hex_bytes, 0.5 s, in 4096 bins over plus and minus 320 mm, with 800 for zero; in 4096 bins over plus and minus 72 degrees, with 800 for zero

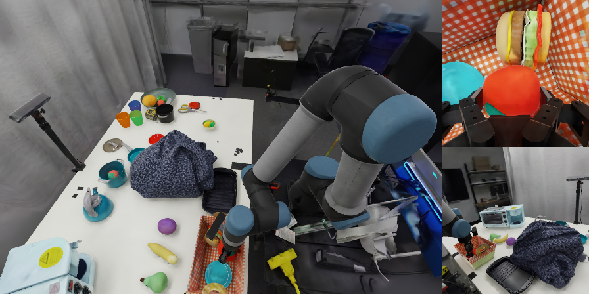R 29 856 276, -9 99 5, 48 0 88, 69. Camera 910, 0 73 69, 100 0 0

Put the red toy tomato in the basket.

7FD8017FA800800800A7D
